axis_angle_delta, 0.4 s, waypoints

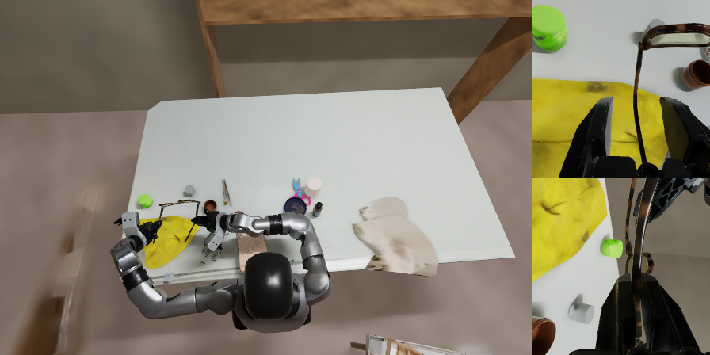R 228 247 146, 18 93 -31, 8 30 95, 5. L 233 391 119, 75 -21 -62, -1 -95 31, 34. Camera -90 7 1048, 47 0 -88, -2 -100 -1

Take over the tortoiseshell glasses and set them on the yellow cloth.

right position: 0.0 0.0 0.0; rotation: 0.25 0.02 0.97 0.1; gripper: 0.0
left position: 2.3 -0.8 -1.7; rotation: -0.64 -0.76 0.09 0.8; gripper: 2.6
